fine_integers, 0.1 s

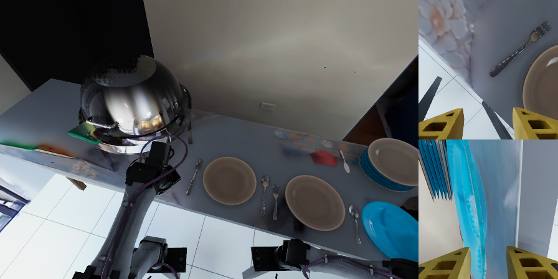R -36 -682 16, 87 -33 -36, -34 13 -93, 24. L 225 193 190, 40 -6 -91, 53 -80 29, 36. Camera -115 68 850, 63 -3 -77, -2 -100 3
-3632,-68191,1572,-12305,17810,-12264,2387,22530,19322,19050,27592,9032,5523,3581

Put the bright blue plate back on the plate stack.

-3507,-68112,1543,-12329,17811,-12249,0,22520,19347,19030,27600,9037,5537,3594
